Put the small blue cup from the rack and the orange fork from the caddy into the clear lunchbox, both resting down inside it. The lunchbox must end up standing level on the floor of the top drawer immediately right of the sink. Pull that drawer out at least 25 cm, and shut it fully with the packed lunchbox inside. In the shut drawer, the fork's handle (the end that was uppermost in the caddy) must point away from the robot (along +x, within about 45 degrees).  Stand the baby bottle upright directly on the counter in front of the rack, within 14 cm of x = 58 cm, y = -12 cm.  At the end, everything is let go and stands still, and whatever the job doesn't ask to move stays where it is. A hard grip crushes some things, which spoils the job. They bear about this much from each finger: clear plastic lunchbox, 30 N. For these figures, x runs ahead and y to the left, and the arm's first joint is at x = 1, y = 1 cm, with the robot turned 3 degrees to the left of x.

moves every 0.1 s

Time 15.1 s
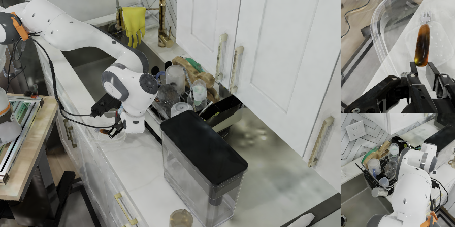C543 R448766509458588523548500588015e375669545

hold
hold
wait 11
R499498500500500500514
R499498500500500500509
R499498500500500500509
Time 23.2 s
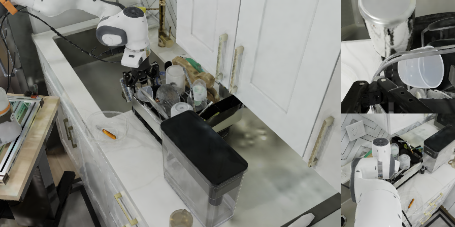C543 R475751557506600505590493543072e355655559

R508511499
R508508499
R508506499
R508505499500499499460
R507505500500500499460
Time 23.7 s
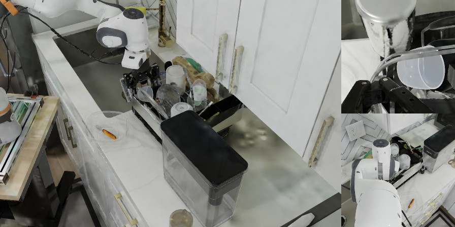C543 R476752556507600504590491543064e355655559

R506505500500500500460
R503505500500500501460
R502506500500500501460
R502506500500500501460
R502506500500500501460
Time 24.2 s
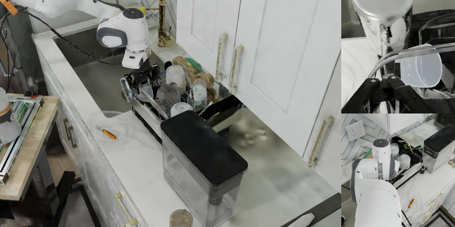C543 R477752556508600504590491543053e355655559

R502506500
R502506500
R502506500
R502506500
R502506500
R502506500
R502506500
R502506500
R502506500
R502506500
R502506500
R502506500
R501501499
R501497499
R501489499
R501481498
R501472498
R500465499
R498458499
R496454499
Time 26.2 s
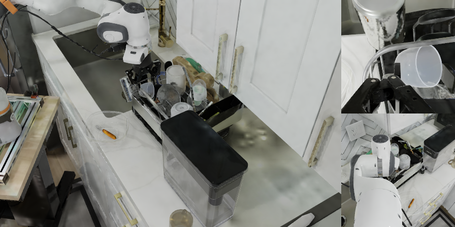C543 R478746556509600504589490544053e355654559

R495444499
R494437500
R480441492501501499490
R465450483502501497490
R442468470504501494490
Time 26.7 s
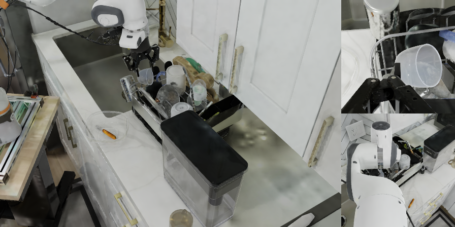C543 R476728554512599506589487543053e347652557

R423482460506501492490
R416500454507500489490
R415514453509500486490
R435533459509500486490
R454548465510499486490
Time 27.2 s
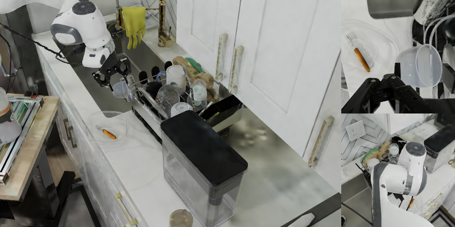C543 R455730536523597512587474542053e324648551

R474550474508499488490
R486547478507500490490
R494532486505500493490
R499520491504500494490
R502507497502500496490
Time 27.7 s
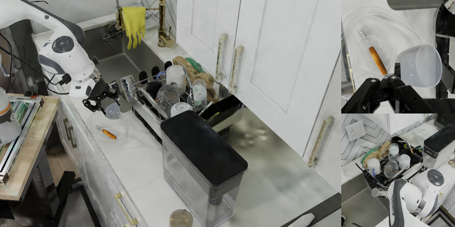C543 R447749525533592519584462540053e320648548

R503499501502500497490
R504495503
R504493503
R503494503
R503494503
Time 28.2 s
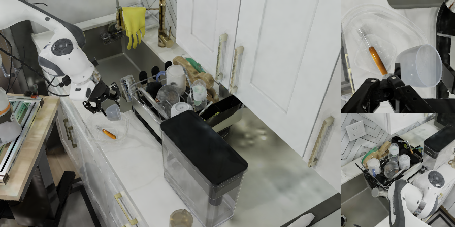C543 R448749525534592520583461540053e320648548

R503494502
R502494501
R501495501
R500496501
R499497501
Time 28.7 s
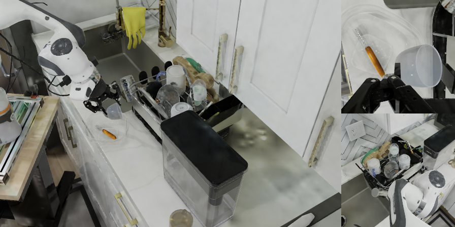C543 R449748525535591521583459539053e320648548

R499498501
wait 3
R498501501
hold
R498501501
R498501501
R498501501
hold
